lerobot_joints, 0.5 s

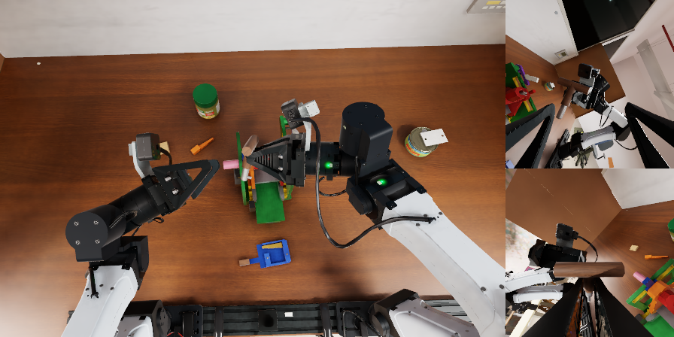R joints 23 78 52 7 -59 30, 283 27 284, 13 98 -17, 66 -21 -72, 15. L joints 0 60 20 64 63 -91, 254 101 315, 42 -88 20, -39 2 92, 92. Camera 67 31 785, 36 0 -93, -2 -100 -1
{"right_j1.pos": 22.9, "right_j2.pos": 78.2, "right_j3.pos": 51.9, "right_j4.pos": 7.2, "right_j5.pos": -58.5, "right_j6.pos": 30.3, "right_grip.pos": 16, "left_j1.pos": 0.4, "left_j2.pos": 60.2, "left_j3.pos": 20.2, "left_j4.pos": 64.3, "left_j5.pos": 63.1, "left_j6.pos": -91.4, "left_grip.pos": 94}

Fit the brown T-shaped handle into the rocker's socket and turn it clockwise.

{"right_j1.pos": 20.2, "right_j2.pos": 77.8, "right_j3.pos": 50.9, "right_j4.pos": 3.6, "right_j5.pos": -50.3, "right_j6.pos": -0.2, "right_grip.pos": 0, "left_j1.pos": 0.4, "left_j2.pos": 60.2, "left_j3.pos": 20.2, "left_j4.pos": 64.3, "left_j5.pos": 63.1, "left_j6.pos": -91.4, "left_grip.pos": 95}
